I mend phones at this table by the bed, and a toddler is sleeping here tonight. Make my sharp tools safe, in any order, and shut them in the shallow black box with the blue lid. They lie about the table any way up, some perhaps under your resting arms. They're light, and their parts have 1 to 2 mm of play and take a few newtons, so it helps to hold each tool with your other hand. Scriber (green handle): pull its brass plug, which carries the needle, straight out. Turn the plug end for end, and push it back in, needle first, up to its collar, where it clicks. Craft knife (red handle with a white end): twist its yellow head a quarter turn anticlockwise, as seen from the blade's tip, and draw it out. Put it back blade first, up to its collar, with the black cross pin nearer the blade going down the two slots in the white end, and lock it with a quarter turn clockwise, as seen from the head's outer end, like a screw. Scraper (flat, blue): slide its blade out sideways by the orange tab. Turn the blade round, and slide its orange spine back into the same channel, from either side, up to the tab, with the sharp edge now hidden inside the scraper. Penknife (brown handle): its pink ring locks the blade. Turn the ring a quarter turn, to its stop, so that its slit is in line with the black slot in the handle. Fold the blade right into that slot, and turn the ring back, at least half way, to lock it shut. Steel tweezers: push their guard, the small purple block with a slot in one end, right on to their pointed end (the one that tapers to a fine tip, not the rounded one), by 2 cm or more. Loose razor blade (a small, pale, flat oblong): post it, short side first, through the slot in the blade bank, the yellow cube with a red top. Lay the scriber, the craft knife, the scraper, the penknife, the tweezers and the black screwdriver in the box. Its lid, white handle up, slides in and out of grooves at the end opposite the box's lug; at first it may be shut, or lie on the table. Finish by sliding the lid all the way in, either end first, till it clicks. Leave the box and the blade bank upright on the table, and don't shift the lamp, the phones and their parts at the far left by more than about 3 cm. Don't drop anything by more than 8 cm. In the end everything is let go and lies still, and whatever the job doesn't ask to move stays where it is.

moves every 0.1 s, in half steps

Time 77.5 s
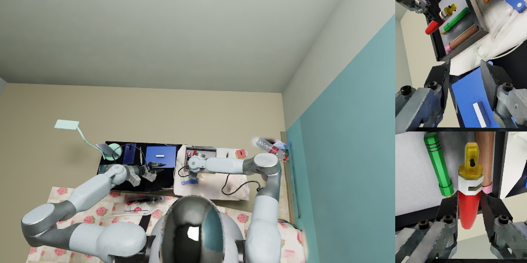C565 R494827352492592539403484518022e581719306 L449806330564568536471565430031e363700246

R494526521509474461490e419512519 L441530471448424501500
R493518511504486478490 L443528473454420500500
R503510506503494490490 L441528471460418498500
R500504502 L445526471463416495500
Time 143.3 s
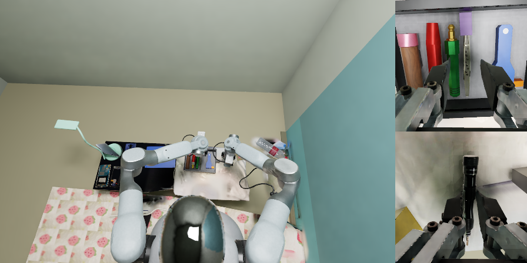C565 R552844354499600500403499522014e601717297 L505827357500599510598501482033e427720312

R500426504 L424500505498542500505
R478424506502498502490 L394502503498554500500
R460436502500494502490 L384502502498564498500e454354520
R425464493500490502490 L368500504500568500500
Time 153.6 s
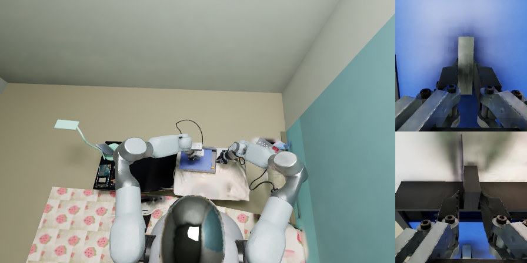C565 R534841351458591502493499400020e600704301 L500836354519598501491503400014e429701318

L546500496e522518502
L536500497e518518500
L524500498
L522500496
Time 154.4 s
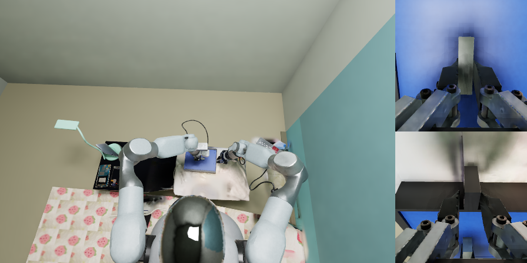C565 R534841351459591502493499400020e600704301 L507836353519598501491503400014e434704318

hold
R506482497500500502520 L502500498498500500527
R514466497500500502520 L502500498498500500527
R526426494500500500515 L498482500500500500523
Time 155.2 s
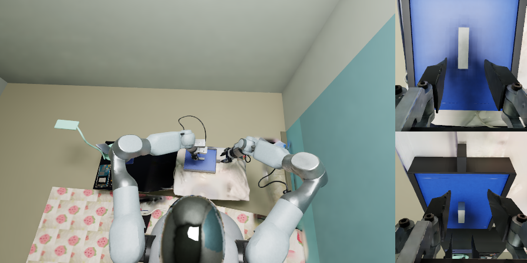C565 R538820348457590502493499400039e610690295 L503820354519598502492503400039e426693317

R512492497 L480436482
R512502501 L488474481
R514502501 L493492493e500482500
R510502501 L496502496e506488501
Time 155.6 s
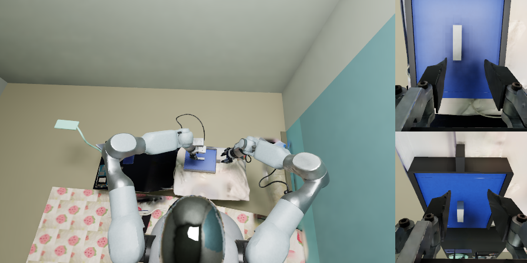C565 R539820347458591502492499400039e611689294 L501815351519598501491502400039e423688317

R506500501 L496500498
R504500502
R504500502 L496500498
R504500502 L496502498
R504500502 L496502498
R504500502
hold
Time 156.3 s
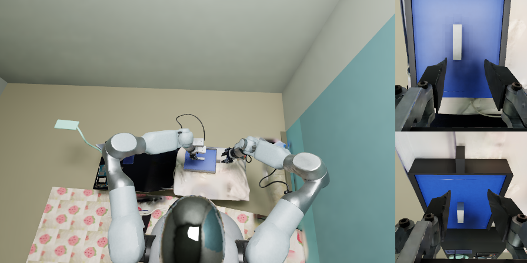C565 R539820347458591502492499400039e611689294 L501815351519598501491503400039e423687317

hold
hold
hold
hold
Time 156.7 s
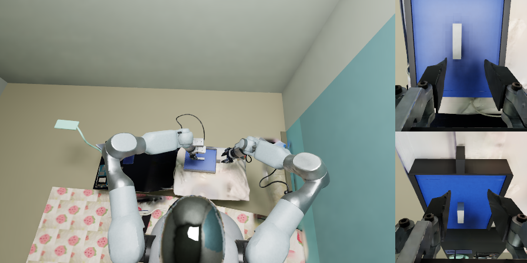C565 R539820347458591502492499400039e611689294 L501815351519598501491502400039e423687317

hold
hold
hold
hold
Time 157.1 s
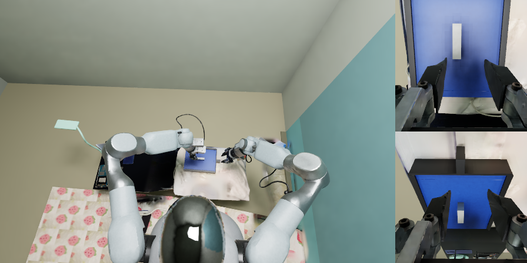C565 R539820347458591502492499400039e611689294 L501815351519598501491502400039e423687317

hold
hold
hold
hold
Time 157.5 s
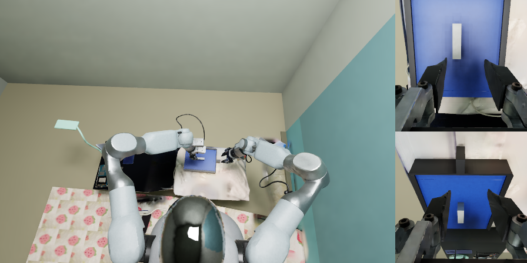C565 R539820347458591502492499400039e611689294 L501815351519598501491502400039e423687317

done
